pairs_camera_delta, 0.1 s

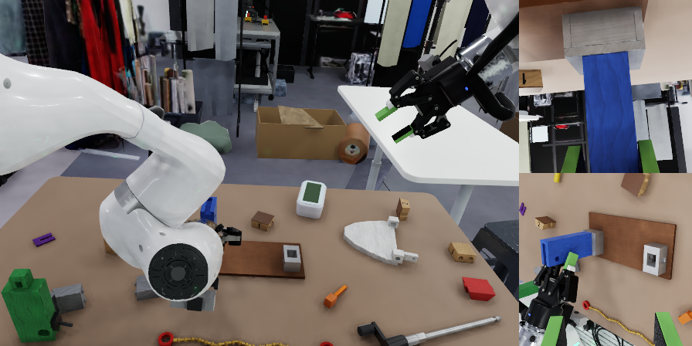R 262 -93 739, -75 54 38, 66 64 40, 60. L -105 120 769, -4 1 100, -100 -6 -4, 38. Camera 593, 6 -87 -49

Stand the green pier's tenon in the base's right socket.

R: position x=+0 y=+0 z=+0 grip=-1 | L: position x=-2 y=+0 z=+2 rotation rx=+0.0 ry=-0.3 rz=+0.0 grip=+6
